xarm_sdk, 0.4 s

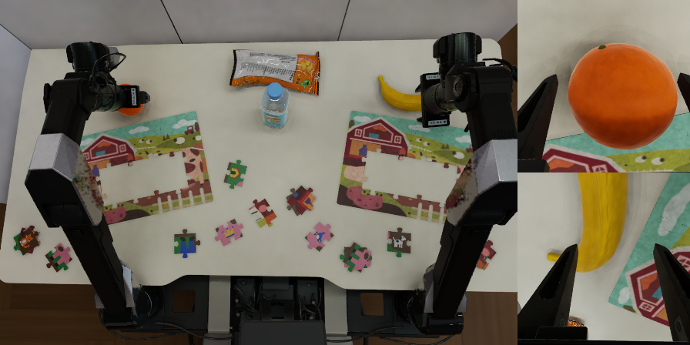R 452 -318 61, 25 0 -97, -96 -7 -25, 60. L 485 358 40, 37 3 -93, 1 -100 -2, 95. Camera 147 -2 849, 19 5 -98, 1 -100 -5
right.set_servo_cartesian([452.0, -317.8, 60.6, -165.3, -0.9, -85.9])
right.set_gripper_position(522)
left.set_servo_cartesian([484.7, 358.0, 40.1, -178.5, -21.6, -0.2])
left.set_gripper_position(826)

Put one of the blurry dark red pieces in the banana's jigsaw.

right.set_servo_cartesian([420.7, -276.2, 68.4, -168.0, -2.5, -77.8])
right.set_gripper_position(624)
left.set_servo_cartesian([484.7, 357.9, 40.1, -178.5, -21.6, -0.2])
left.set_gripper_position(827)
